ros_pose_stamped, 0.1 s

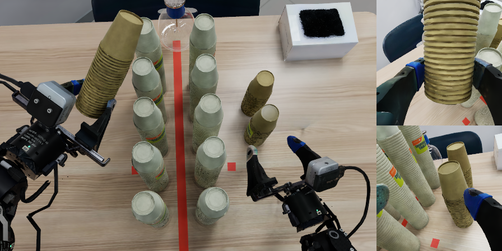R 295 -172 176, 94 31 -12, 25 -90 -36, 85. L 355 113 302, 76 -57 -33, -62 -78 -9, 45. Camera 131 -12 818, 31 -2 -95, -5 -100 0
right_pose: {position: {x: 0.2948, y: -0.1723, z: 0.1755}, orientation: {x: -0.748, y: 0.018, z: -0.625, w: 0.224}}
right_gripper: {position: 0.0845}
left_pose: {position: {x: 0.3551, y: 0.1134, z: 0.3017}, orientation: {x: 0.760, y: -0.292, z: 0.559, w: 0.157}}
left_gripper: {position: 0.0446}

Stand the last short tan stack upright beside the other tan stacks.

right_pose: {position: {x: 0.3118, y: -0.1520, z: 0.2406}, orientation: {x: -0.726, y: 0.009, z: -0.612, w: 0.313}}
right_gripper: {position: 0.0855}
left_pose: {position: {x: 0.3554, y: 0.0569, z: 0.3362}, orientation: {x: 0.671, y: -0.344, z: 0.625, w: 0.201}}
left_gripper: {position: 0.0395}
